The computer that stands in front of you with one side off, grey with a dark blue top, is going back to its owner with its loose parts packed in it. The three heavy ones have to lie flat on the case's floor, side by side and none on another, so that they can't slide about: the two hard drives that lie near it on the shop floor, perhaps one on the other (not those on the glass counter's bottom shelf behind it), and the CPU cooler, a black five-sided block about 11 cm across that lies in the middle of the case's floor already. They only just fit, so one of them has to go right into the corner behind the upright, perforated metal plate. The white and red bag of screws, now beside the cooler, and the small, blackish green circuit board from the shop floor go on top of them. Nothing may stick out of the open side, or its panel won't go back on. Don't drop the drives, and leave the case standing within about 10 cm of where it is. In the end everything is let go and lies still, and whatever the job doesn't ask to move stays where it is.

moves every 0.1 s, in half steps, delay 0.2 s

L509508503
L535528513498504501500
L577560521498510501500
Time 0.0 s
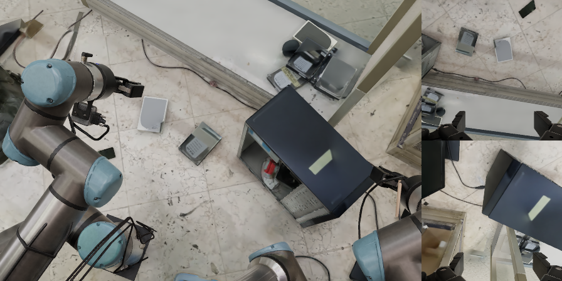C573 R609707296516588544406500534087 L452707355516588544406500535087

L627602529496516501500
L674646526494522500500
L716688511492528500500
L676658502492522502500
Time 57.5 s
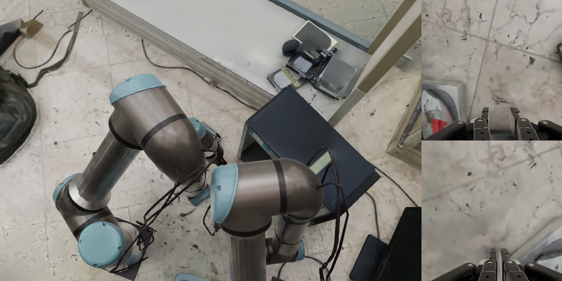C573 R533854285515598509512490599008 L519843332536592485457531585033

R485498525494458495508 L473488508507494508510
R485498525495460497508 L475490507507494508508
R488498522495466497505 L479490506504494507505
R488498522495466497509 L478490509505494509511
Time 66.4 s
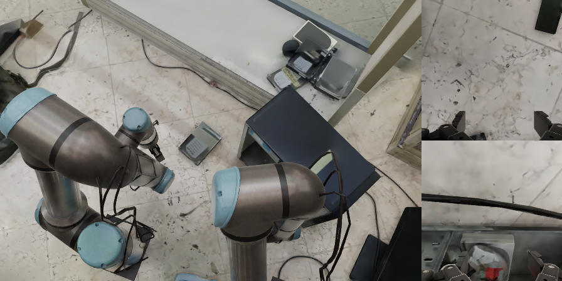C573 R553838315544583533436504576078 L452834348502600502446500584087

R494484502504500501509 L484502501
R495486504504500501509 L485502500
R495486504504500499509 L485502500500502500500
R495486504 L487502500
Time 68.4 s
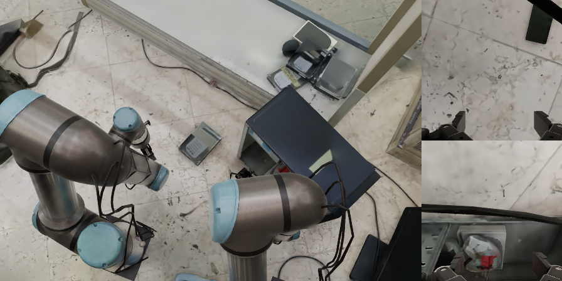C573 R551832316544582537436500576087 L445834348502600501448500586087

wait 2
L494502500500502500500
L475506505500506500500
L447512512501510502500
L413520517501514502500
L381528521501518502500
L351534519501522502500
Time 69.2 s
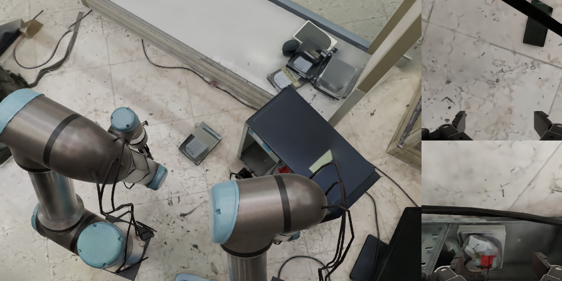C573 R551832316543582537436500576087 L441835349501600501451500587087

L333540512499524502500
L321542503499526502500
L322542492499526502500
L336540482499524502500
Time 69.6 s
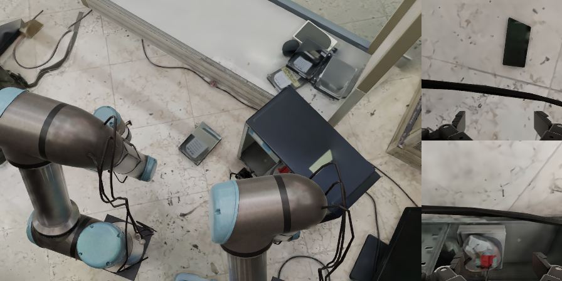C573 R551832316543582537436500576087 L423840351501600501459500591087

L360536479498520501500
L394526479500516500500
L431518485500510500500
L460510493
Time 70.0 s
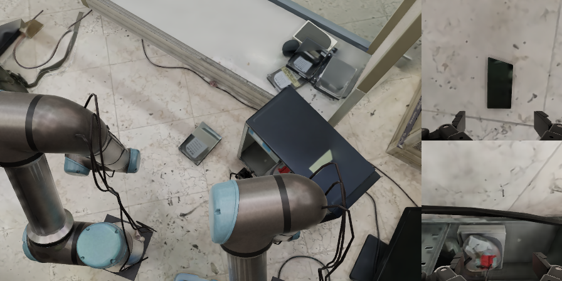C573 R551832316543582537436500576087 L404844349500600500468500595087

L480504497
L490502501
L496500501
hold
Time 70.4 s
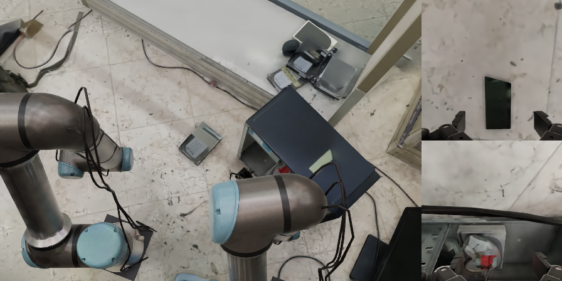C573 R551832316543582537436500576087 L400846348500600500470500596087

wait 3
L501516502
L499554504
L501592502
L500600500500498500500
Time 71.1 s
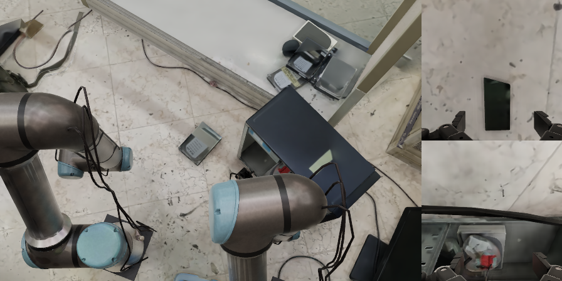C573 R551832316543582537436500576087 L399847348500600500471500596087

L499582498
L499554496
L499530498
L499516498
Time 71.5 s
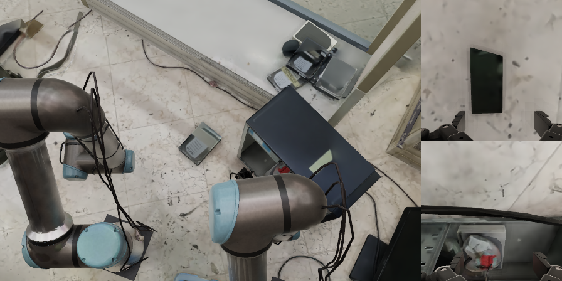C573 R551832316543582537436500576087 L399857348500600500470500595087

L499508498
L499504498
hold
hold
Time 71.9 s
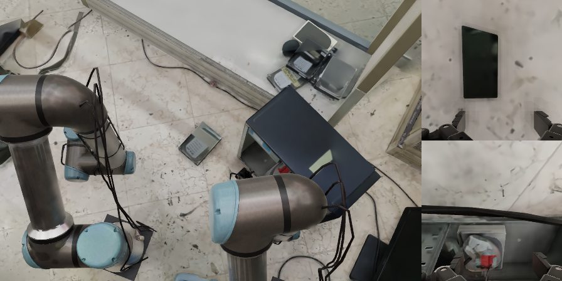C573 R551832316543582537436500576087 L399859348500600500470500595087

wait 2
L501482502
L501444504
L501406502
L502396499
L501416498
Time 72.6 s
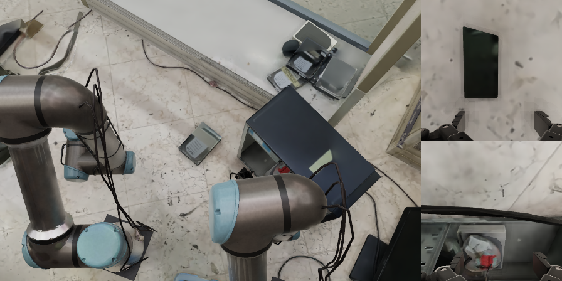C573 R551832316543582537436500576087 L399856348500600500470500595087

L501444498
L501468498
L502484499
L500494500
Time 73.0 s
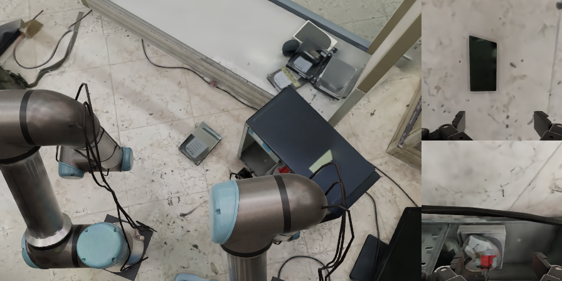C573 R551832316543582537436500576087 L399846348500600500470500595087

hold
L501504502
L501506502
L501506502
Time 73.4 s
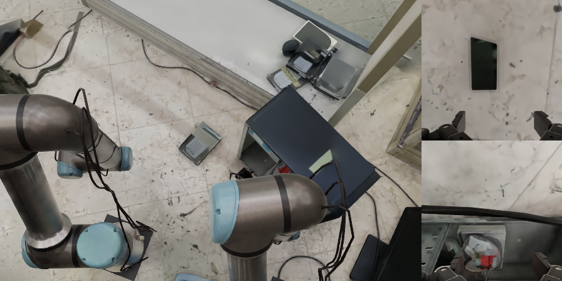C573 R551832316543582537436500576087 L399845348500600500470500595087

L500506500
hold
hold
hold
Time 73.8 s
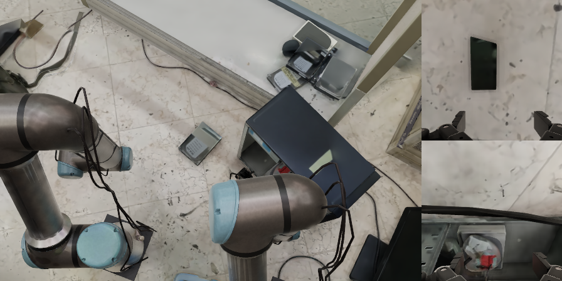C573 R551832316543582537436500576087 L399845348500600500470500595087

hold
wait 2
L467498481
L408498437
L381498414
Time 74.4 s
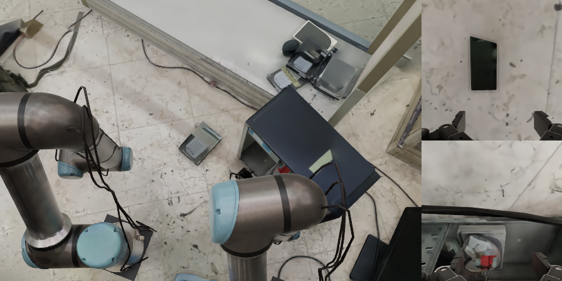C573 R551832316543582537436500576087 L399846348500600500470500595087

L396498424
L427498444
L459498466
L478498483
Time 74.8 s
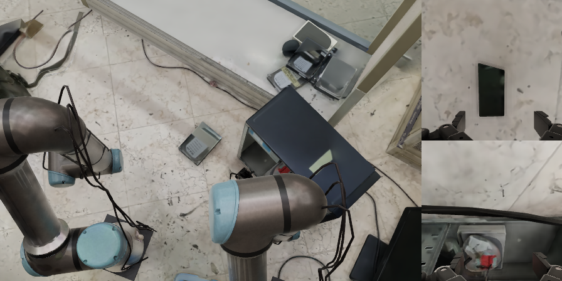C573 R551832316543582537436500576087 L387846339500600500470500595087

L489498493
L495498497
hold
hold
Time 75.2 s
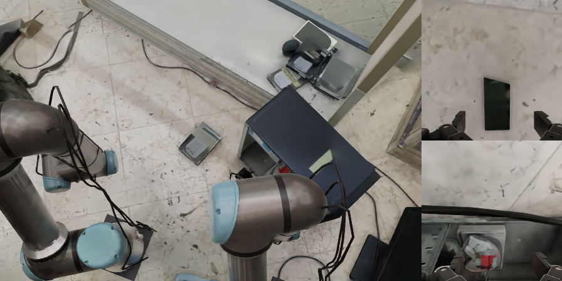C573 R551832316543582537436500576087 L384845337500600500470500595087

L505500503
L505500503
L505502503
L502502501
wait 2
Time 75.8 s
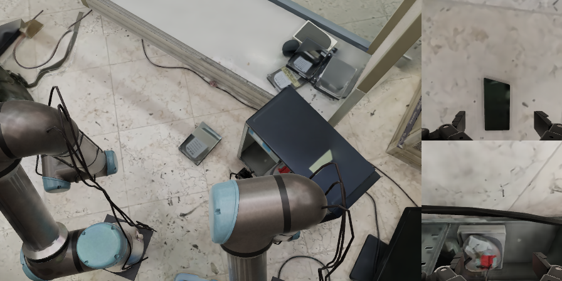C573 R551832316543582537436500576087 L384845337500600500470500595087

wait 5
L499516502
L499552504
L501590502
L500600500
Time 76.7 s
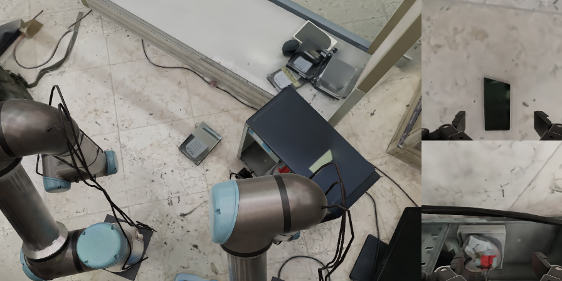C573 R551832316543582537436500576087 L384847337500600500470500595087

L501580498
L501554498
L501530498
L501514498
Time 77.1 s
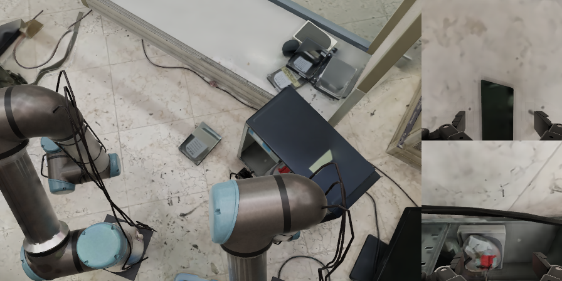C573 R551832316543582537436500576087 L384857337500600500470500595087

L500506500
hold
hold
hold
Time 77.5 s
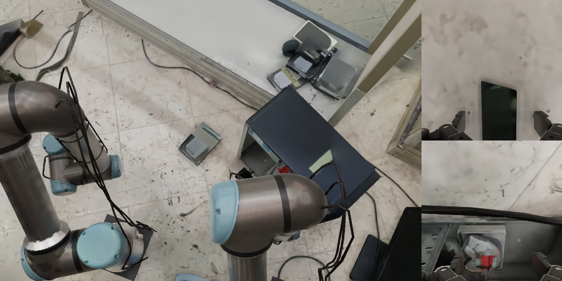C573 R551832316543582537436500576087 L384859337500600500470500595087

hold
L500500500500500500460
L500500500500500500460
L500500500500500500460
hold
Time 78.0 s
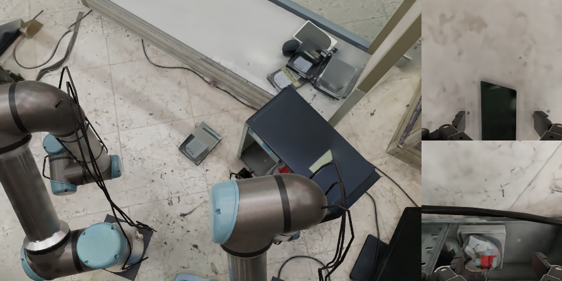C573 R551832316543582537436500576087 L384859337500600500470500595087

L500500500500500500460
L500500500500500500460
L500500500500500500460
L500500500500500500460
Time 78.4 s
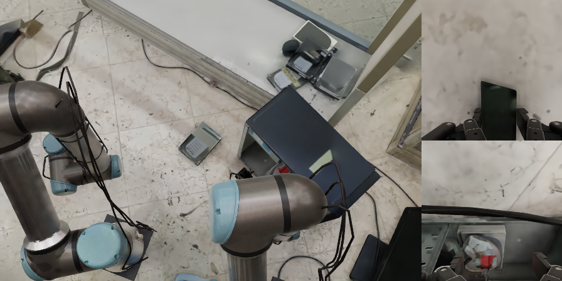C573 R551832316543582537436500576087 L384859337500600500470500595048

L500500500500500500460
L500502500500500500460
L500502500500500500460
L500490500
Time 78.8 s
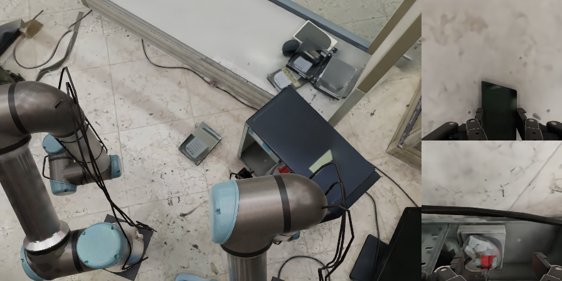C573 R551832316543582537436500576087 L384859337500600500470500595045

L500476500
L501464502
L501456502
L501452502
L500450500
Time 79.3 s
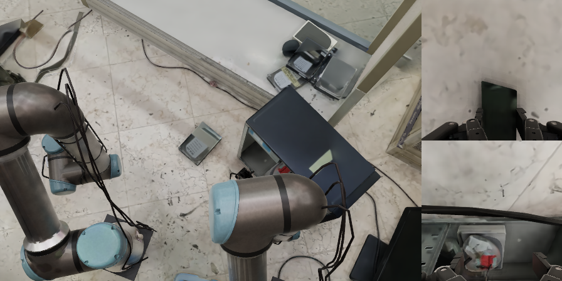C573 R551832316543582537436500576087 L384856337500600500470500595045

L500452500
L500464500
L500476500
L500486500
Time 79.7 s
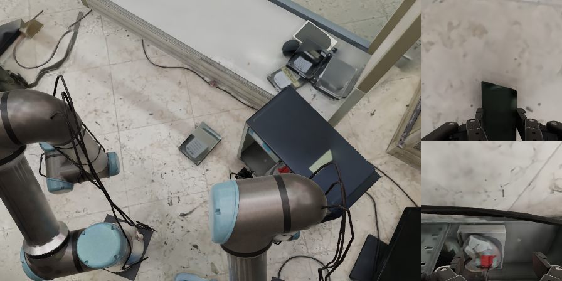C573 R551832316543582537436500576087 L384850337500600500470500595045

L500492500
L500496500
hold
hold
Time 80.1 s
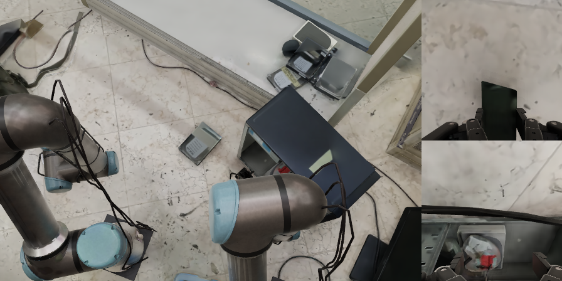C573 R551832316543582537436500576087 L384849337500600500470500595045

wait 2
L503502503
L512502511500498500490
L526502526500494500490
L546502543500490500490
L568500561500488500490
L591500575500484500490
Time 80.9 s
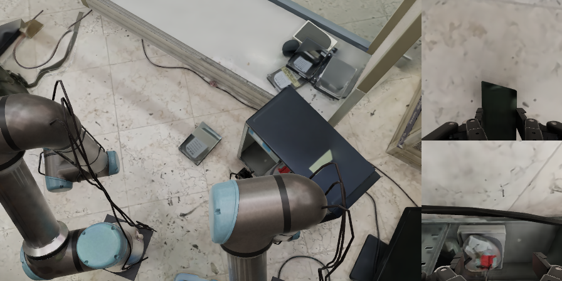C573 R551832316543582537436500576087 L386849339500600500469500595045

L613500587500480500490
L637498595500478500490
L659496599500474500490
L679496597500472500490
